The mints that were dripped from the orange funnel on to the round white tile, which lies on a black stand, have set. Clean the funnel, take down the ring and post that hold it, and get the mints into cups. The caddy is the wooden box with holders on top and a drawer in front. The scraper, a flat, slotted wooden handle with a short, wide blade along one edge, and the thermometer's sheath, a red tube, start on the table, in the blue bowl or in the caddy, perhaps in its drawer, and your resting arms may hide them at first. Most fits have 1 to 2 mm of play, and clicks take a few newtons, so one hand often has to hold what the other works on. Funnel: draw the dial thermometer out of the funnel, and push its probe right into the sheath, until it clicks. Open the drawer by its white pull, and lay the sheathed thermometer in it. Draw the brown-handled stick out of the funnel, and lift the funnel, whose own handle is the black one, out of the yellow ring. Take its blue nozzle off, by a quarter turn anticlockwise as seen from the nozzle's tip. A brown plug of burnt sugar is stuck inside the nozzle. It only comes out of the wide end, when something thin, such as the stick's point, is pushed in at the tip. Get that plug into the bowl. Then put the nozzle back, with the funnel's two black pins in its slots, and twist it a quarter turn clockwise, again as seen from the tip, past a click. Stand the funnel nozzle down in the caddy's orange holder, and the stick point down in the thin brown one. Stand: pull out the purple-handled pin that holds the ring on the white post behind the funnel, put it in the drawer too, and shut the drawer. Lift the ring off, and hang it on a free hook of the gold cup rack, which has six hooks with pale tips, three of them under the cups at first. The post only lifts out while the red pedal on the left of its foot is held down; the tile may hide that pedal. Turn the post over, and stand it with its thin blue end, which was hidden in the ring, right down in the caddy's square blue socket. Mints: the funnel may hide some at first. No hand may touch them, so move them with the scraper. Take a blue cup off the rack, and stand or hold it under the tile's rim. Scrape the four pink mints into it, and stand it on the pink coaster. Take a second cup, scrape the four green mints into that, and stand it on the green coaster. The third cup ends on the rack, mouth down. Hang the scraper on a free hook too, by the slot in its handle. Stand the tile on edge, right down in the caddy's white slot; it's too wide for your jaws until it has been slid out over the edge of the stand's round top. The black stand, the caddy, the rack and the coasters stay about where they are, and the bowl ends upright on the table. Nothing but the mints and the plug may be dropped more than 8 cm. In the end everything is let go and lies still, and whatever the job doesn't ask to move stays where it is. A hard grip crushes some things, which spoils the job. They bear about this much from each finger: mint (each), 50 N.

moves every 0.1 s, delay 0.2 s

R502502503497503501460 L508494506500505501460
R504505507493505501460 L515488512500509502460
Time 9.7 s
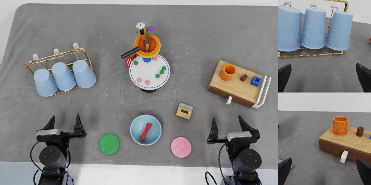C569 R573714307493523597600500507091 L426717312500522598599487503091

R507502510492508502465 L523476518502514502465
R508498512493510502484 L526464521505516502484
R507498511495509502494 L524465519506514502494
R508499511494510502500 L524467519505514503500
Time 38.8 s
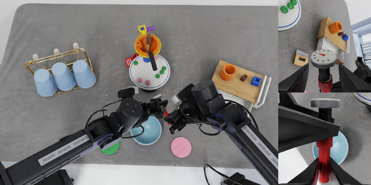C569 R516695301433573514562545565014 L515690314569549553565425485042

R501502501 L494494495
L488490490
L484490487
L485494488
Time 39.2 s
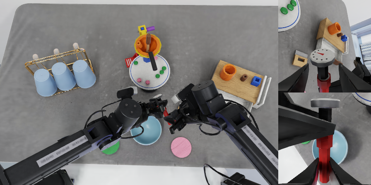C569 R517695302433573514562544565014 L514688313569548554564425484042

L487497490
L489498491
L492499493
L493499494
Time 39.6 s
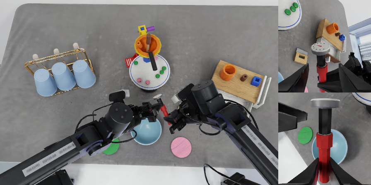C569 R517695302434574514562544564014 L509684309570547554564424484042

L493499495
L493499495
L494499494
L494499494
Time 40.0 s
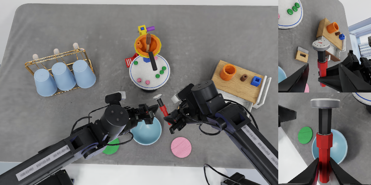C569 R517695302434574514562544564014 L507683307569547554564425484042

L495500496
L497502498
L498502499
L499502499
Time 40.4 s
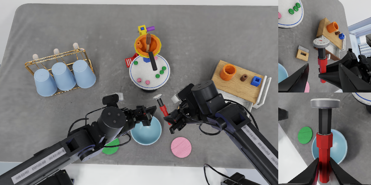C569 R517695302434574514562544564014 L505682306569548554564425484042

L499502499
L499502499
L499502500
hold
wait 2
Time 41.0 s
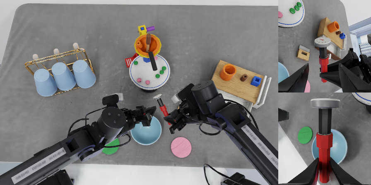C569 R517695302434574514562544564014 L505682306569548554564425485042

R512504504500498497490
R523509509501495493490
R530512510501493491490
R531513509501492490490
R532513509500491490490
R533513510500491489490
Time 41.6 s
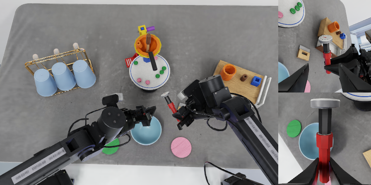C569 R526699306440579512564538567014 L505682306569548554564425485042

R534514510501491489490
R534514510501492489490
R521509505500494493490
R521508505500494493490
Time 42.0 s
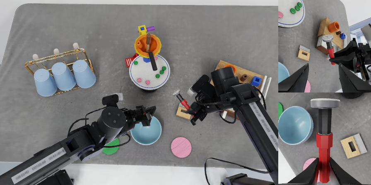C569 R539704311451587507562529573014 L505682306569548554564425485042

R526510508500493492490
R523509507500495493490
R517507504499496495490
R515506504499496495490
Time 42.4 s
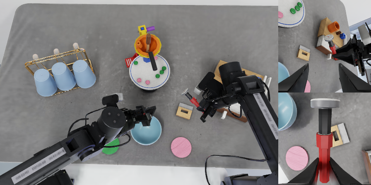C569 R548708314460592505560522577014 L505682306569548554564425485042

R524510507499495492490
R531512509499493491490
R528511508499494492490
R527511508500494491490
